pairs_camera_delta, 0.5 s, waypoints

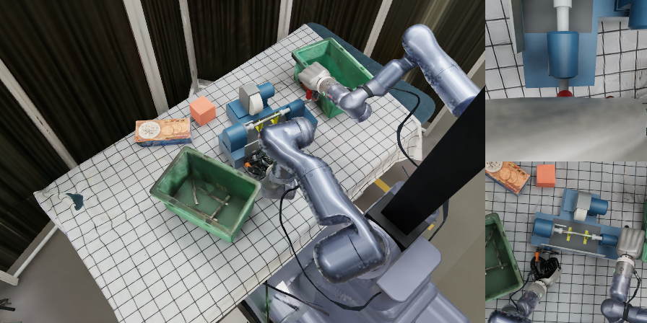R 235 -239 1235, -5 46 89, -48 -79 39, 36, tips -13 92 121, -28 122 144, -27 72 89, -41 85 76, -54 84 63. L 23 22 1195, -88 1 48, 48 0 88, 18, tips 0 100 109, 18 120 135, 22 85 85, 38 88 75, 62 88 84. Camera 1081, 0 -53 -85

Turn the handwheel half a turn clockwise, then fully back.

R: position x=+0 y=+0 z=+0 grip=+7 thumb thumb_x=+0 thumb_y=+0 thumb_z=+0 index index_x=+0 index_y=+0 index_z=+0 | L: position x=+8 y=-16 z=-18 rotation rx=-0.1 ry=-0.1 rz=+0.1 grip=-18 thumb thumb_x=+0 thumb_y=+0 thumb_z=+0 index index_x=+0 index_y=+0 index_z=+0 middle middle_x=+0 middle_y=+0 middle_z=+0 little little_x=+0 little_y=+0 little_z=+0
